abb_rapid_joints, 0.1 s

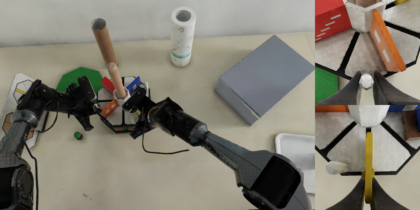R joints 49 115 -88 -2 42 5, 343 59 119, 32 29 -90, 69 -72 2, 6. L joints 4 106 -70 -36 54 93, 384 224 120, 20 -45 -87, -92 -38 -1, 13. Camera 70 22 865, 39 0 -92, -5 -100 -2
T_ROB_R: MoveAbsJ [49.4,115.4,-88.4,-2.1,41.8,4.8], vmax, fine, tool0;
T_ROB_R: g_MoveTo 6.0;
T_ROB_L: MoveAbsJ [3.5,105.9,-69.8,-36.5,54.0,93.1], vmax, fine, tool0;
T_ROB_L: g_MoveTo 12.7;

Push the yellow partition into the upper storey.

T_ROB_R: MoveAbsJ [49.4,119.6,-95.0,-1.7,43.5,4.6], vmax, fine, tool0;
T_ROB_R: g_MoveTo 3.9;
T_ROB_L: MoveAbsJ [3.3,106.0,-69.8,-36.4,55.1,94.2], vmax, fine, tool0;
T_ROB_L: g_MoveTo 0.0;
